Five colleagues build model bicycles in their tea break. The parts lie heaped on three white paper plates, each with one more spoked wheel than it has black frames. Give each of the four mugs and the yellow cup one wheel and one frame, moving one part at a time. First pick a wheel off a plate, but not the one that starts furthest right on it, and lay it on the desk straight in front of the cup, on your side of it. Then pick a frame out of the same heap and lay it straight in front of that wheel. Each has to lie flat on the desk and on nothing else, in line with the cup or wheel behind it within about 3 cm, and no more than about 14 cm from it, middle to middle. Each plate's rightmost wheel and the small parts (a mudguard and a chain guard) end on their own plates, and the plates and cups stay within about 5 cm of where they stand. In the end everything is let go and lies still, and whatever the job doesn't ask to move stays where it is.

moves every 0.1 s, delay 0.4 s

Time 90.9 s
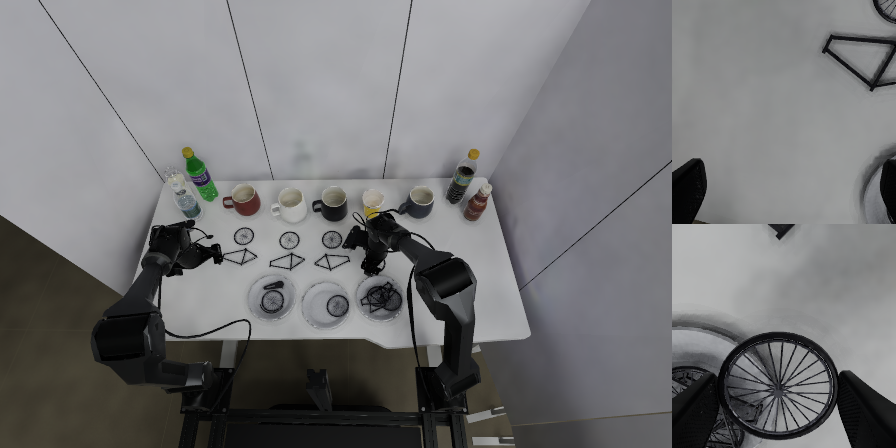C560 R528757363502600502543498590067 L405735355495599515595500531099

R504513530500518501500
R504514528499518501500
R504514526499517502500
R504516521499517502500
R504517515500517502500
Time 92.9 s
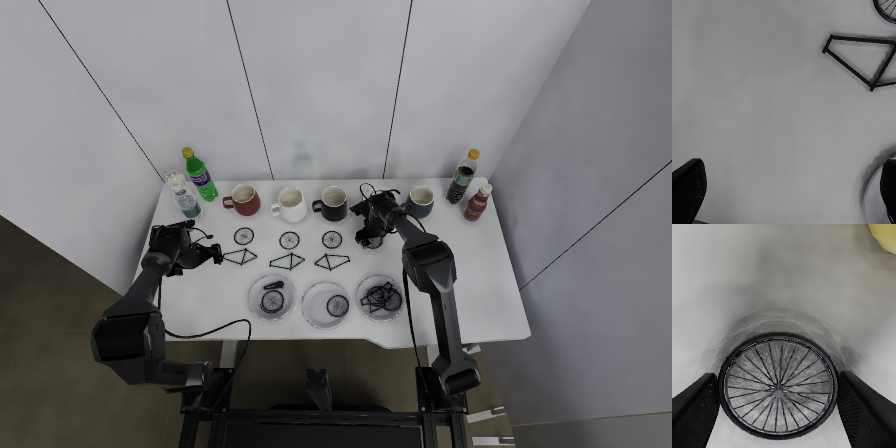C560 R528769389497600503584501555067 L405735355495599515595500531099

R502503502500501500508
R501502500
hold
hold
hold
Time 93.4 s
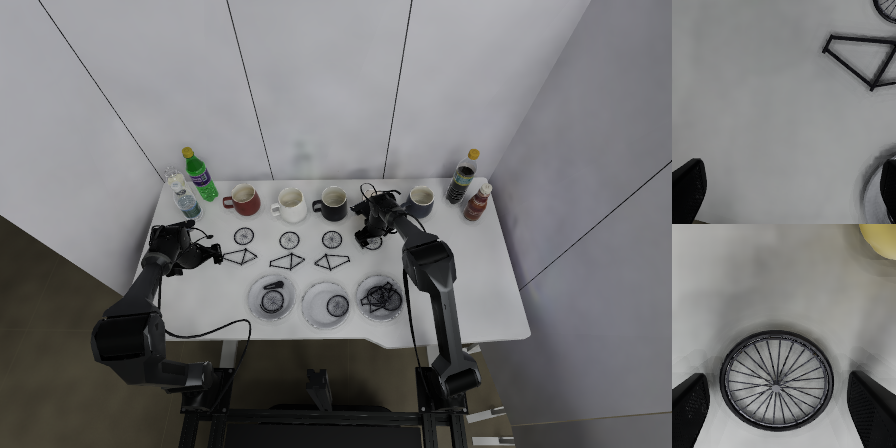C560 R529770390497600504584500553079 L405735355495599515595500531099

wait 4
R501489496500501500500
R501479492500502499500
R502473479499505498460
R503472467498506497460
R504476459498507497460
R503482455498507497469
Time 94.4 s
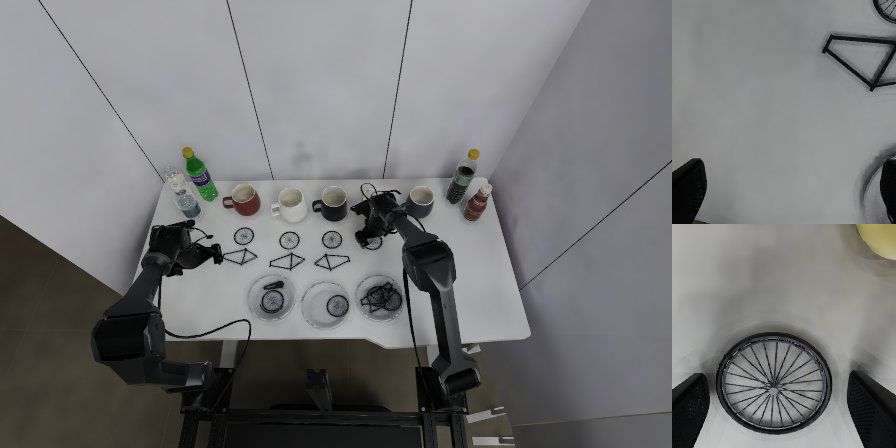C560 R529770391497600504585500553079 L405735355495599515595500531099

R503487455499507497482
R503490456499507497494
R502493469500505497500
R502495469501505498500
R503497465501506498500
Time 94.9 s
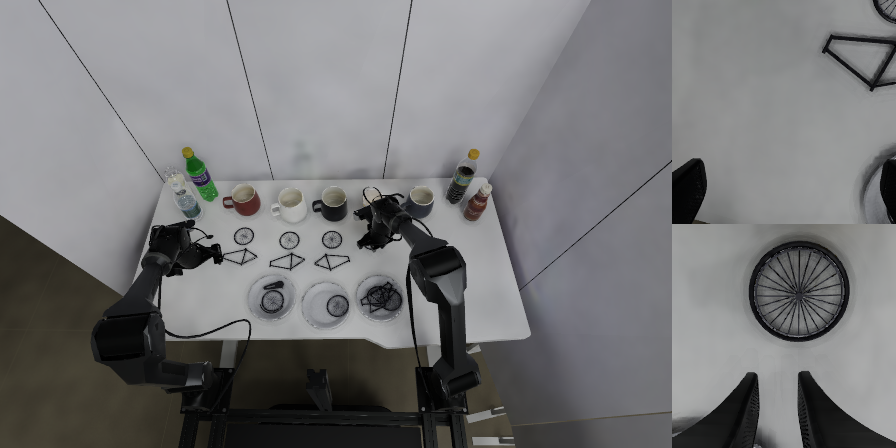C560 R531760377501600500590499544018 L405735355495599515595500531099

R503498459500506497500
R502498468500505498500
R501499472500505498500
R502500475501505498500
R502501475501505498500
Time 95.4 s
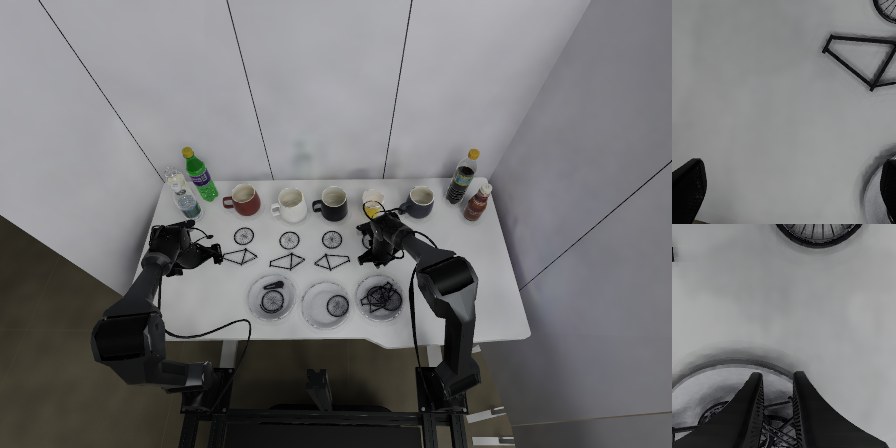C560 R532758361504600498593497536016 L405735355495599515595500531099

R502501478501504498500
R501501483501503499500
R501501487501503499500
R501501489500503499500
R501501489500503498500
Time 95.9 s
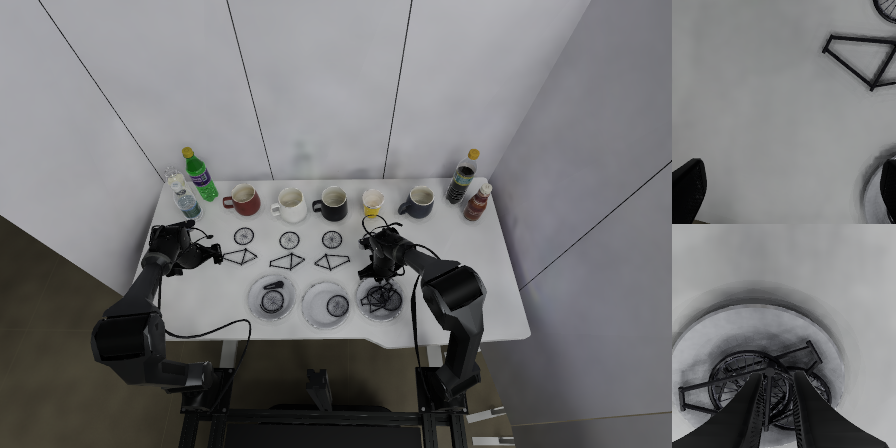C560 R533758349508600496596494528016 L405735355495599515595500531099

R501500489500503498500
R501500489500503498500
R501501489500503498500
R501501492
R502500494
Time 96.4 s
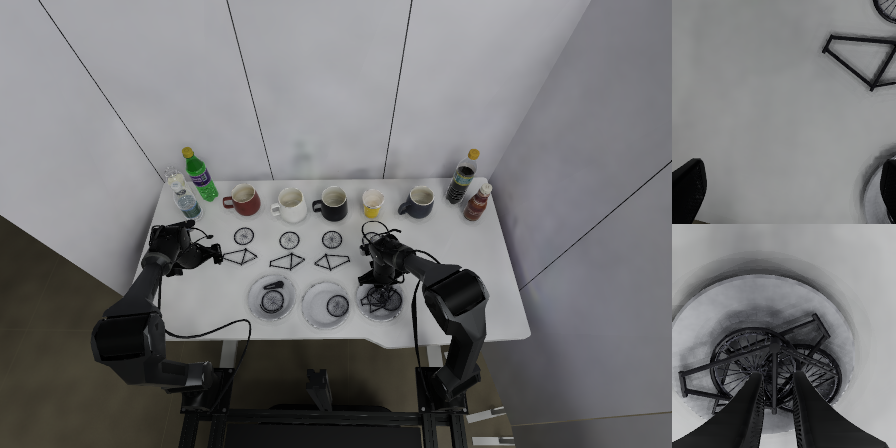C560 R533758345509599494597492523016 L405735355495599515595500531099

R501499497
R501499497
R501499497
R501499497
hold
